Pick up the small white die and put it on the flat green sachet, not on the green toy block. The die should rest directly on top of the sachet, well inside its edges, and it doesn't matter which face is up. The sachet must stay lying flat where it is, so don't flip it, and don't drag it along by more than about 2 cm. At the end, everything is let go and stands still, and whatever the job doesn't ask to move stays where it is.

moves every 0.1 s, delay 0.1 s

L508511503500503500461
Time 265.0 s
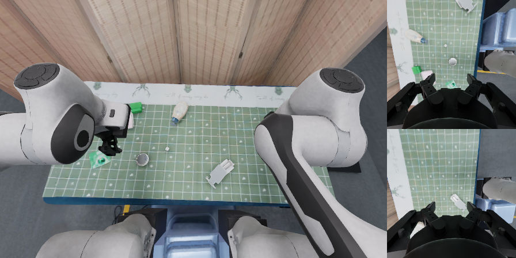C567 R562641298499600498496498400085e559555180 L435638299501600501501501400085e434556180

L516521507500506500461
L524534510500508500464
L529544511499510500480
L532550511498510500500
L525539509497508499500
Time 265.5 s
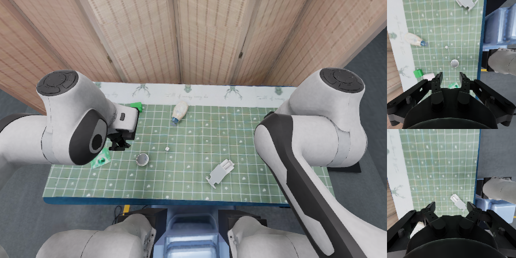C567 R562641298499600498496498400085e559555180 L440645302500600503494503400046e433554183

L524539509497507499500
L524540509498508498500
L526545510499508498500
L523539507498507498500
L523542506498507499500
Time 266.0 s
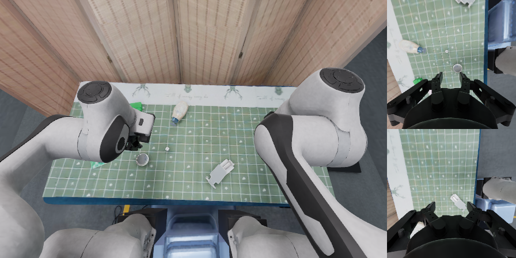C567 R562641298499600498496498400085e559555180 L447658305499600502484502401046e433550194

L523544507498508499500
L525548508499509499500
L521542505498507498500
L521544505498507498500
L520546505498507498500
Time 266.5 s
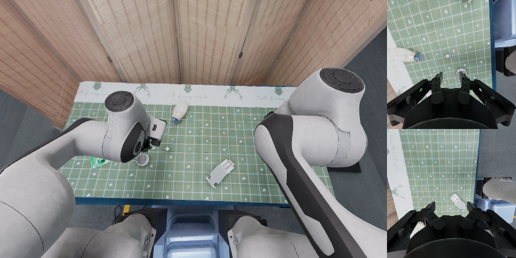C567 R562641298499600498496498400085e559555180 L454673308499600502475501403046e435548209

L522550506498508499500
L519543504498507499500
L518543503498507499500
L516540504498508499500
L514538505498508499500
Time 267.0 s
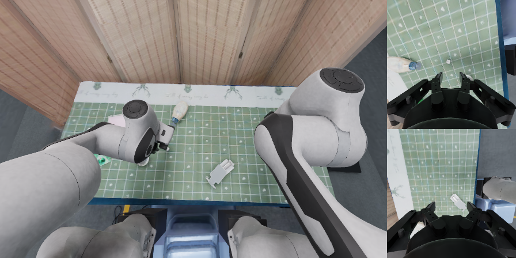C567 R562641298499600498496498400085e559555180 L459685309500600501468501405046e438547222

L513534505498507500500
L511528505499505500500
L510524505499505500500
L508521505499505500500
L507519504499505500500
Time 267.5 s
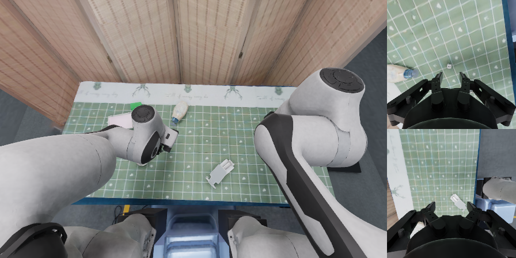C567 R562641298499600498496498400085e559555180 L462694310500600500462500407046e440549233

L506518504500505500500
L506517503500505501500
L507517503500504501500
L507517503499504500500
L507514503
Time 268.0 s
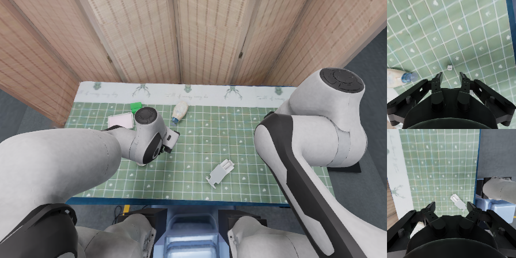C567 R562641298499600498496498400085e559555180 L462698311500600500458500409046e440550237

L506512502
L505509502
L505508502
L504507502
L504507501
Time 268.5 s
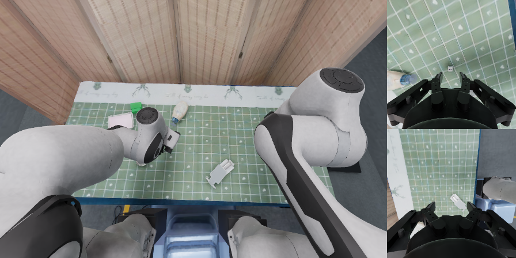C567 R562641298499600498496498400085e559555180 L463700311500600500457500409046e441551240

L504507501
L503505501
L502503501
hold
hold
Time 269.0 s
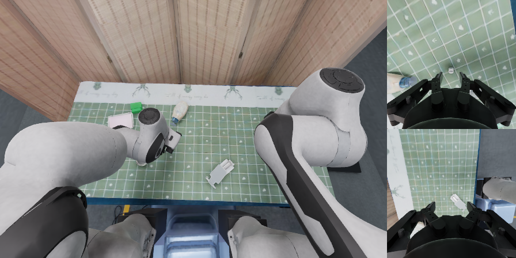C567 R562641298499600498496498400085e559555180 L464702311500600499456500410046e442551242

L499498500
L499498499
L499498499
L499498499
L499498499
L499498499
L499498499
L499498499
L498507499500499501500
L498514499500498501500
L497519499500497500500
L497523499500496500500
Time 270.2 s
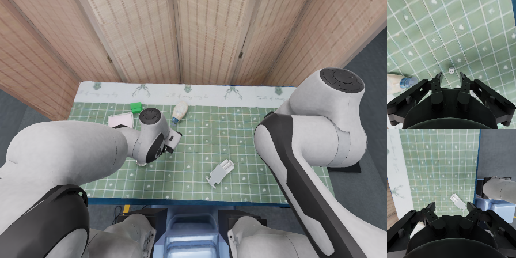C567 R562641298499600498496498400085e559555180 L464702312500600500456500410046e442552243

L497524499500497500500
L497523499499497500500
L498520499
L499518500
L499514502
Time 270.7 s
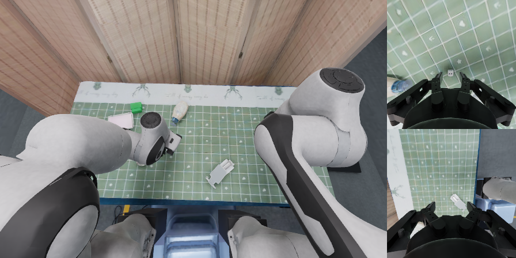C567 R562641298499600499496498400085e559555180 L464709311500600500456500410046e443554249

L499513502
L499514503
L499512503500497501486
L500511503500497501486
L500509503500497501487
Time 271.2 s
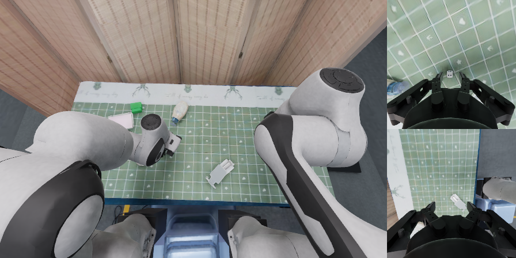C567 R562641298499600499496498400085e559555180 L463711310500600500456500410038e443555251

L501507503
L501506504
L501506504
L500506503
L500505502
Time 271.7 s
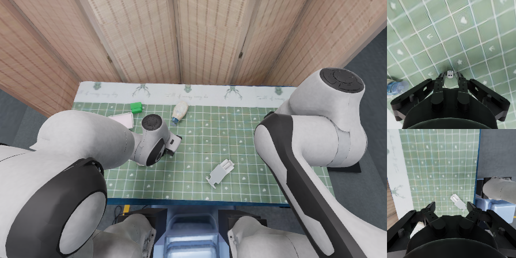C567 R562641298499600499496498400085e559555180 L463712311500600500458500409031e443556252

L500504501
hold
L500499500500500500468
L500498500500500500468
L500498499500500500471
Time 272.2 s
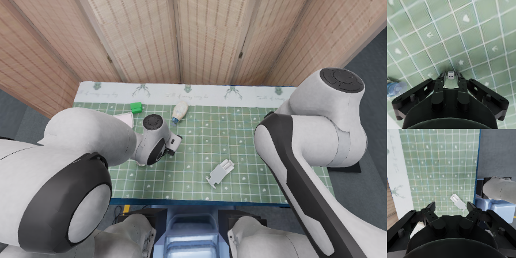C567 R562641298499600499496498400085e559555180 L463713311500600500459500409022e444557254

L500498499500500500484
L500498499500500500484
L500498499500500500484
L500498499
L500498499
L500498499
L500498499
L500498499
L500498499
L500498499
L500498499
L500498499
L500498499
L500498499
L500499498
L500499498
L499500497
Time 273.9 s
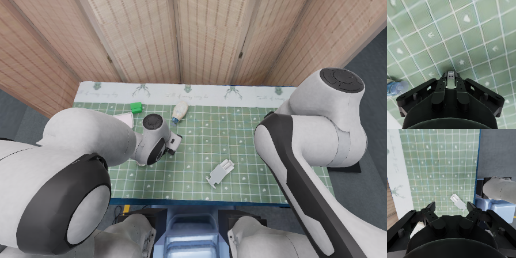C567 R562641298499600499496498400085e559555180 L463713312500600500459500409016e444557253

L499500497
L500500498
hold
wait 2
L499487500
L498473500
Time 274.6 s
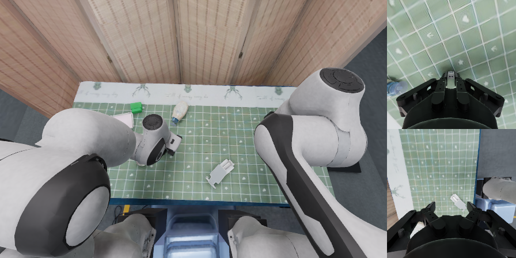C567 R562641298499600499496498400085e559555180 L463713311499600500459499409016e443556252

L486455499
L474440497
L461445495
L453456492
L450469491
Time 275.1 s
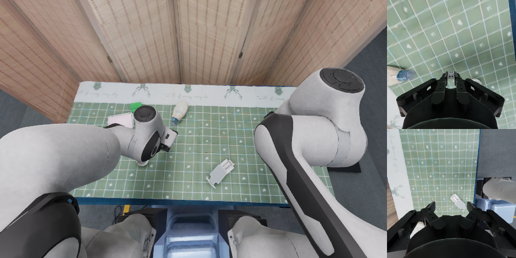C567 R562641298499600499496498400085e559555180 L456696311498600499459499409016e439550237

L461483492
L461490493
L460493494
L455494495
L461494496
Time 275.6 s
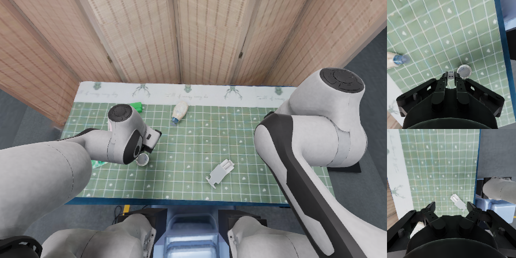C567 R562641298499600499496498400085e559555180 L442691308498600499460499409016e435548225

L459495496
L457495496
L452495495
L458496496
L456497495
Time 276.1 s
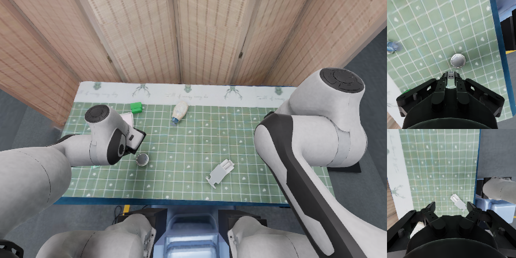C567 R562641298499600499496498400085e559555180 L428689306500600499460499408016e433547222

L454498495
L450499494
L457500495
L455501496
L453502497
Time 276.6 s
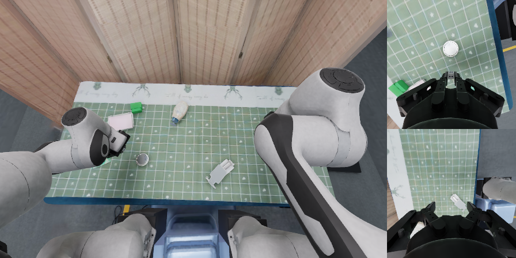C567 R562641298499600499496498400085e559555180 L413689304500600499461500408016e430547220

L448503497
L454503499
L452507500
L450511501
L445516501499503501490
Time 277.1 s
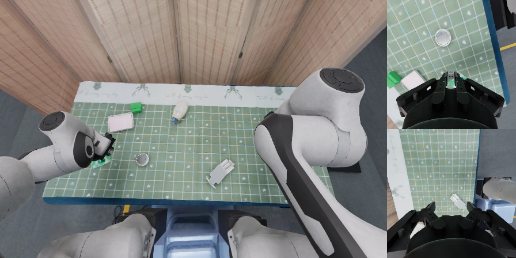C567 R562641298499600499496498400085e559555180 L400688301501600500461501408016e428547220

L451517503499503502490
L452526503
L454533504
L454538504
L458536504
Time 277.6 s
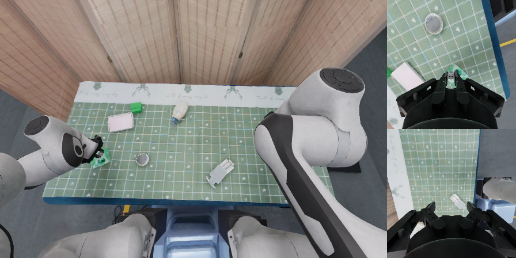C567 R562641298499600499496498400085e559555180 L386693299501600501459501409016e425549228

L465537504
L472535505
L477533505
L480530505
L482526505
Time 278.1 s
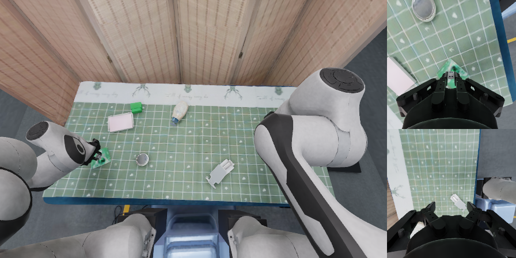C567 R562641298499600499496498400085e559555180 L380702298501600500459500409016e422551240

L483522506
L484520506
L485520506
L486520505
L486521504
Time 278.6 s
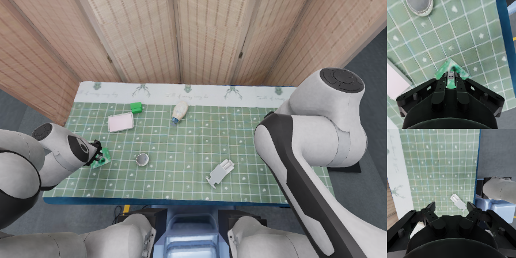C567 R562641298499600499496498400085e559555180 L379706298501600499459500409016e421553245

L486519504
L486516504
L486513505
L486511505
L486511505
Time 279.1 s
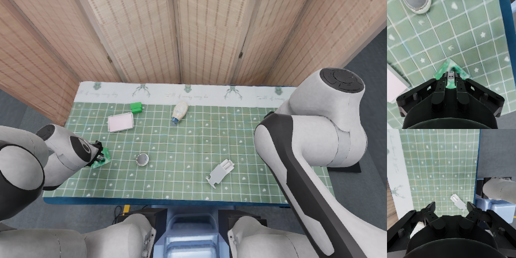C567 R562641298499600499496498400085e559555180 L379708298501600499459500409016e420555247

L487511505
L488511503
L492510501
L496506500
L499502500
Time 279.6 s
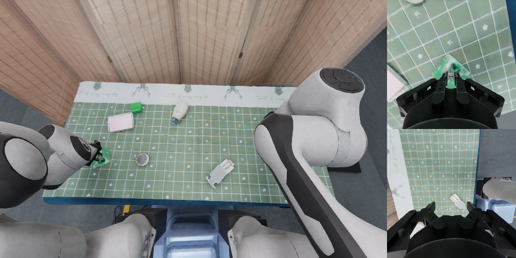C567 R562641298499600499496498400085e559555180 L375711299499600499458499409016e419556251

hold
L502497500
L502497500
L502497500
L502497499
L502497499
L502497499
L502497499
L502497499
L502497499501499499524
L502497499501499499524
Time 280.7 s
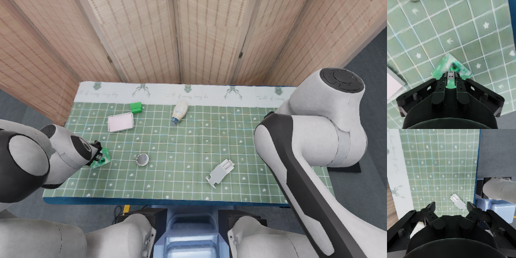C567 R562641298499600499496498400085e559555180 L375712300499600499458499409016e418557252

L502498499500500499524
L502498498500500500513
L501499498
L501500498
hold
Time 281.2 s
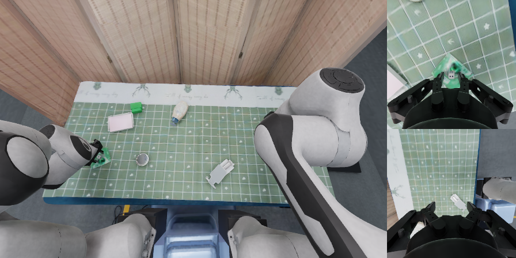C567 R562641298499600499496498400085e559555180 L376711300500600500459500409039e419556251

hold
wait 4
L499489500500500500506
L499478500500500500506
L499459499500500500518
L501443499500499499512
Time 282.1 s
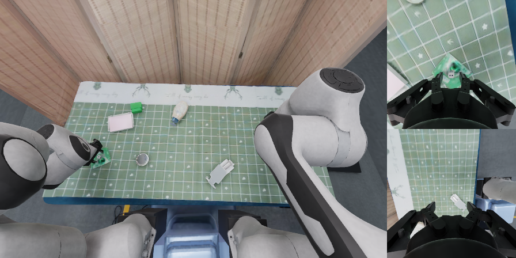C567 R562641298499600499496498400085e559555180 L375709300499600500457499410046e419555248

L503438499500499499538
L506439499501498499527
L506458498501498499527
L506478497501498499517
L505494497
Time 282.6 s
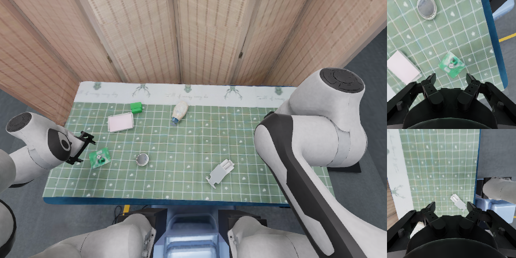C567 R562641298499600499496498400085e559555180 L375688300500600501458501409084e423549229

L503503496
L502505498
L500503499
L499502501
L499502501
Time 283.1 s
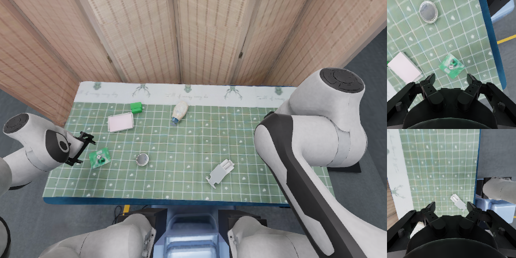C567 R562641298499600499496498400085e559555180 L376688299500600501458501409084e424548226

L499502501
L499502501
L498502501
L498502501
L498502501
L498501501
